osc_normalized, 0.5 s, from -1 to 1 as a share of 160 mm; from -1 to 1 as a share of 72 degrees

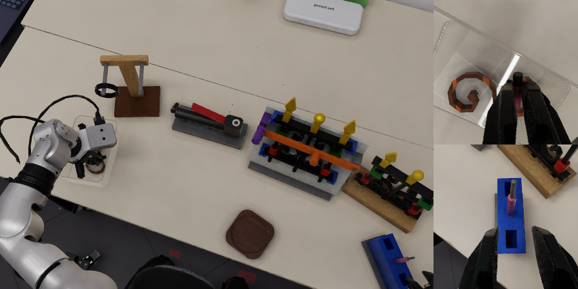R 232 -377 123, 58 40 -71, 58 -82 1, 30. L 276 319 30, 16 -23 -96, -79 -61 1, 8. Camera 75 -34 922, 34 12 -93, 32 -95 0

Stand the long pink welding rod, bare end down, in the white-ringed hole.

[0.065, 0.065, -0.067, 0.015, -0.008, 0.001, 0.26, -0.003, -0.002, 0.000, -0.001, 0.003, 0.002, 1.00]
